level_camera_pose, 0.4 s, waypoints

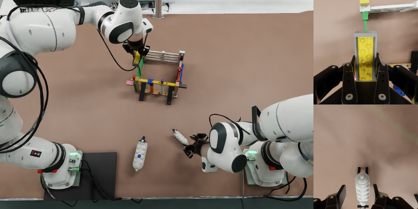R 163 981 151, -35 87 35, -70 1 -72, 52. L -105 864 596, 0 100 2, 98 1 -21, 39. Camera 1055, 0 94 34, 100 0 0
R541745288465587535430501428052 L474716399500600502598501479039

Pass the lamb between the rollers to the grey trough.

L493738403500600499599500485000
